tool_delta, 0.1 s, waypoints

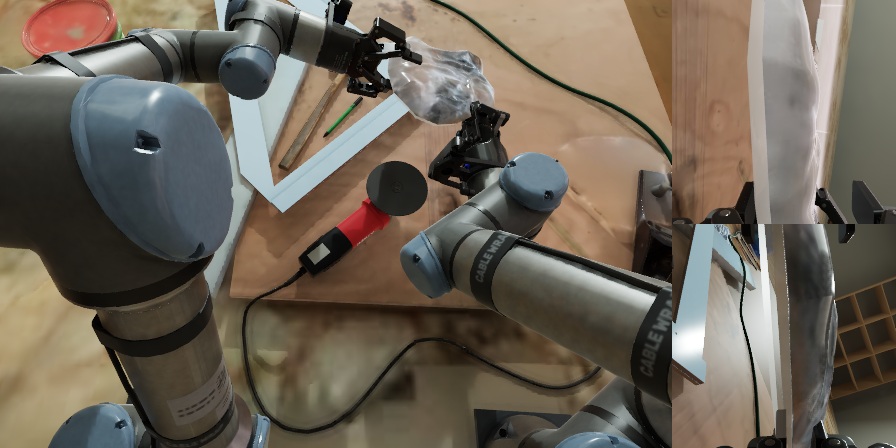R 237 573 503, 0 9 100, 34 -94 8, 17. L 120 532 546, 94 33 -11, 34 -94 8, 63. Camera 752, -2 91 42, 100 2 0

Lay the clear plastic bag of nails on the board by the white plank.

R500500500500500500483 L499500507500500500501
